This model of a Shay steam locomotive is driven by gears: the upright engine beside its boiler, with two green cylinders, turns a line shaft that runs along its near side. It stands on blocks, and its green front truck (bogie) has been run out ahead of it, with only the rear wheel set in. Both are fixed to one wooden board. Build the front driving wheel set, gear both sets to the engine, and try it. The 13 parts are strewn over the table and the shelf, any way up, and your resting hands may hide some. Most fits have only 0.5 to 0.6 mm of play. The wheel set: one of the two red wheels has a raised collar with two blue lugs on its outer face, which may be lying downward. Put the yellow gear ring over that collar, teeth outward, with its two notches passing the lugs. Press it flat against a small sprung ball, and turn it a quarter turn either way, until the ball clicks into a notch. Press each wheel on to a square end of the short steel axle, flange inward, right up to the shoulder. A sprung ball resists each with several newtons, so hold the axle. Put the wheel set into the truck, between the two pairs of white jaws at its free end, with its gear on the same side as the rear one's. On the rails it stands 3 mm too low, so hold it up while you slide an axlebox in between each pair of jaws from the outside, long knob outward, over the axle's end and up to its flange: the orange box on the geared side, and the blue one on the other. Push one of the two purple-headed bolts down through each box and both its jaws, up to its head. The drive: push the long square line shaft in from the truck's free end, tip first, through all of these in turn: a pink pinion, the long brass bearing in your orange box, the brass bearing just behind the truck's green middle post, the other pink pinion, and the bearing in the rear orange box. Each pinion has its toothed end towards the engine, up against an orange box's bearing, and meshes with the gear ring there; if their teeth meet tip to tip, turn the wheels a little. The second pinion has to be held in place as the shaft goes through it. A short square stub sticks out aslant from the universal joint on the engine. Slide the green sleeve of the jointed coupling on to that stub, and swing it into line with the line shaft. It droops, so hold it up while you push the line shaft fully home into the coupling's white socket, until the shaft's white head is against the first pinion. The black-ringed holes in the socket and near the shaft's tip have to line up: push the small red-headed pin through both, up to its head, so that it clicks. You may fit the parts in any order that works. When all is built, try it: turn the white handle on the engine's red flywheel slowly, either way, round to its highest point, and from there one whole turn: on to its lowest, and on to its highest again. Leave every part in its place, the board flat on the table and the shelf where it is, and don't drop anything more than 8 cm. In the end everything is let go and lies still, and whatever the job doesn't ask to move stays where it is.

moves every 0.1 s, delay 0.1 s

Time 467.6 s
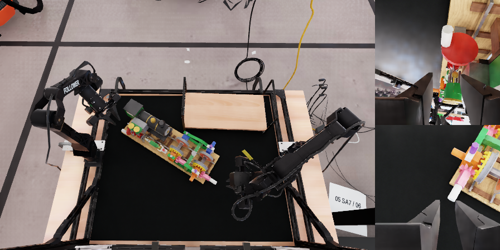C566 R535724289436577505502495600014 L419734358555572457552511585024

L494508504497500498500
L494507504497500498500
L495505503
L497503502499500499500
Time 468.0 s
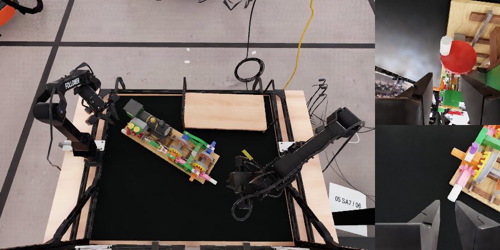C566 R535724289436577505502495600014 L417737360557568454552513584024

L499504500
L501506500499500499500
L501506499
L501505500
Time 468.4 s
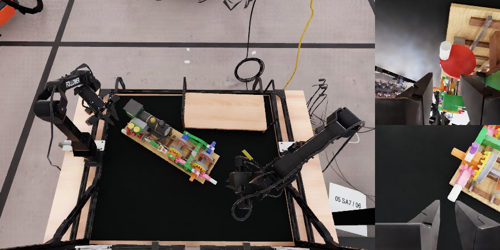C566 R535724289436577505502495600014 L417739360558567453552514584024

L500505499499500499500
L501505499
L501505499
L501505500499500499500
